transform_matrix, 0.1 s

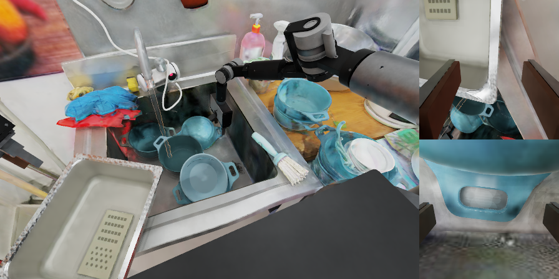R 714 -316 30, 0 -2 -100, 100 1 0, 74. L 481 254 401, -20 -29 -94, 49 80 -35, 41. Base. Head -22 53. Camera 130 -22 772, 56 -23 -79, -37 -93 1
right matrix: -0.007 1.000 -0.001 0.714 1.000 0.007 -0.016 -0.316 -0.016 -0.001 -1.000 0.030; gripper: 0.074
left matrix: -0.847 0.492 -0.200 0.481 0.531 0.796 -0.290 0.254 0.017 -0.352 -0.936 0.401; gripper: 0.041
base: 0.000 0.000 0.000
head: -0.383 0.923

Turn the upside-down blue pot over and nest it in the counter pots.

right matrix: -0.013 1.000 0.002 0.713 1.000 0.013 -0.011 -0.316 -0.011 0.002 -1.000 0.027
left matrix: -0.848 0.491 -0.200 0.481 0.530 0.797 -0.289 0.254 0.017 -0.351 -0.936 0.401; gripper: 0.040
head: -0.381 0.922
